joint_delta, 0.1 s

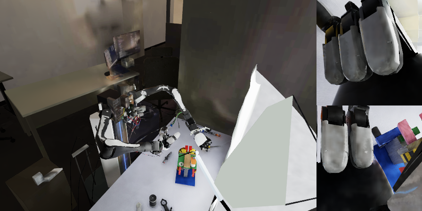R joints -20 -72 57 -132 35 -115, 367 98 233, 66 75 10, 40 -46 79, 89, tips 28 132 77, 32 16 84, 22 77 10, 38 76 -3, 52 74 -17. L joints 65 -69 95 14 -45 87, 544 337 21, 25 21 -94, 63 -78 0, 34, tips 32 -98 75, 33 -38 77, 21 -71 12, 35 -70 -1, 51 -70 -13. Camera 782 -809 1092, -45 72 -53, 85 53 0

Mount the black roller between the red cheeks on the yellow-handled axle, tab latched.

R500500500500500500505t500499500i500500500m500500500 L505486518500495491498t500501500i500500500r500500500
